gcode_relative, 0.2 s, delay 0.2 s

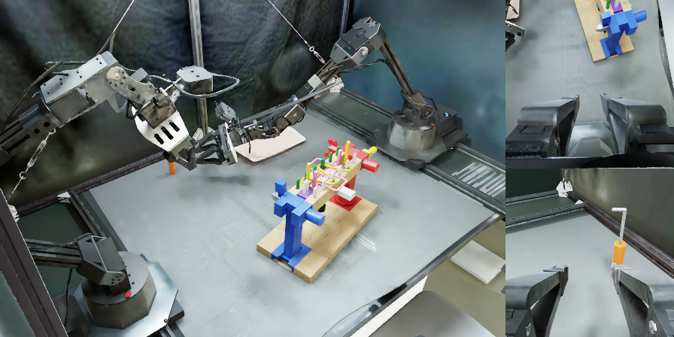R 274 122 82, 46 85 -28, 88 -48 -2, 40. L -13 297 307, -4 -47 -88, -100 9 -1, 23. Camera -573 586 755, 63 -49 -60, -62 -79 0

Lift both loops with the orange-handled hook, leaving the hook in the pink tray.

T1 G91 G1 X10.6 Y-0.4 Z-10.3 A1.1 B-0.8 C-1.1 S40.0
T2 G91 G1 X0.0 Y0.0 Z0.0 A0.0 B0.0 C0.0 S23.0
